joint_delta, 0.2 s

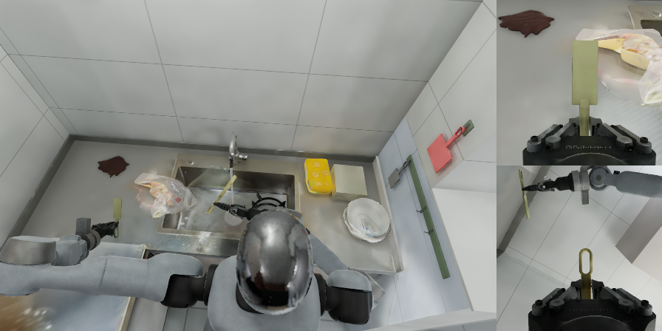R joints -53 62 -17 121 -88 26 7, 308 183 514, 13 98 17, -54 -7 84, 14. L joints 52 29 55 -97 -103 -17 22, 292 650 284, 66 -1 -75, 1 -100 1, 14. Camera -149 42 1443, 57 3 -82, 8 -100 2

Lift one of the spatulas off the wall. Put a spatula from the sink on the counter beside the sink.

R500500500500500500500486 L505459510518510485482486
